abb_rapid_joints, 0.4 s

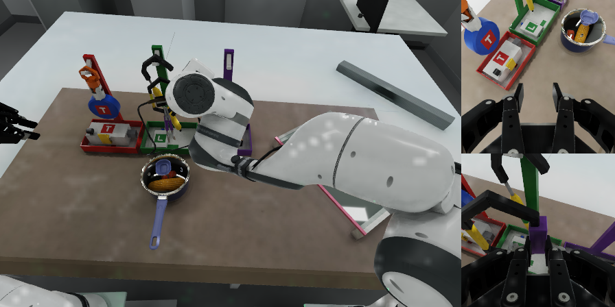R joints 45 14 3 -96 -43 149 56, 557 156 338, 69 29 -66, 38 -93 -1, 19. L joints -17 -36 41 -134 -15 114 86, 423 542 305, 34 -49 -80, -84 -54 -3, 44. Camera 5 0 851, 57 -2 -82, 4 -100 5
T_ROB_R: MoveAbsJ [44.8,13.9,3.0,-95.9,-42.6,148.8,56.0], vmax, fine, tool0;
T_ROB_R: g_MoveTo 19.1;
T_ROB_L: MoveAbsJ [-16.8,-36.3,40.5,-134.0,-15.1,113.6,86.2], vmax, fine, tool0;
T_ROB_L: g_MoveTo 44.3;

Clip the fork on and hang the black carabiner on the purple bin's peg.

T_ROB_R: MoveAbsJ [44.3,4.5,0.1,-107.5,-49.5,148.2,65.2], vmax, fine, tool0;
T_ROB_R: g_MoveTo 0.0;
T_ROB_L: MoveAbsJ [-15.0,-34.9,39.3,-132.8,-12.3,111.8,84.0], vmax, fine, tool0;
T_ROB_L: g_MoveTo 44.0;
